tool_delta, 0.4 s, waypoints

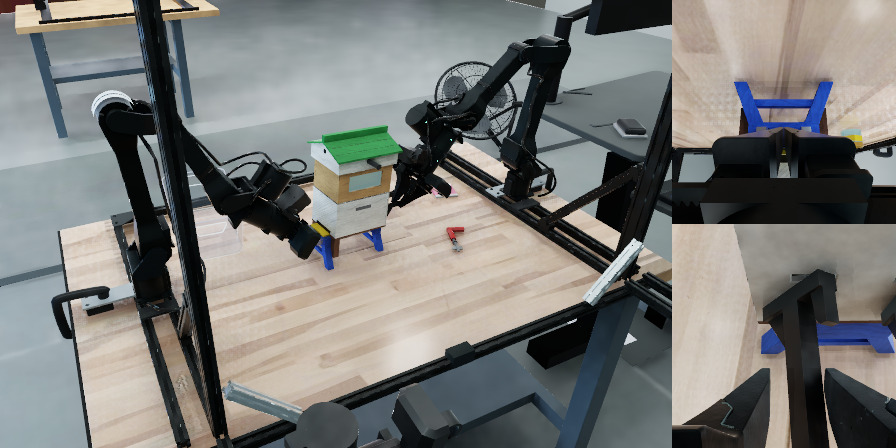R 144 627 1122, -57 72 -39, -54 4 84, 21. L -56 667 1031, 65 64 41, -54 0 84, 0. Camera 731, 0 52 85, 100 0 0

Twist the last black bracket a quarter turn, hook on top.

R496504500543500536499 L500500500500500500501
